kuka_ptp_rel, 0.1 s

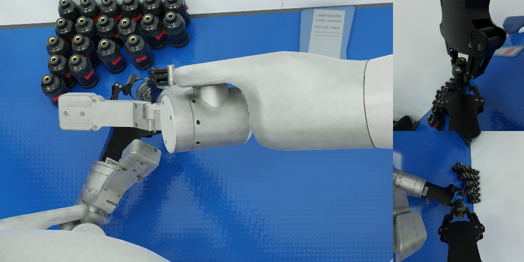R joints 79 37 -107 -118 40 46 -8, 396 39 166, 50 49 -71, 81 3 59, 39. L joints -18 33 79 -87 -1 -1 58, 441 80 106, 97 -24 5, -16 -77 -62, 39. Camera 5 -202 861, 42 22 -88, 10 -98 -19

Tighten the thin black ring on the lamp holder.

R: PTP_REL {A1 -0.11, A2 -0.47, A3 0.01, A4 0.58, A5 0.00, A6 -0.08, A7 0.01}
R: GRIP(0.0)
L: GRIP(0.0)
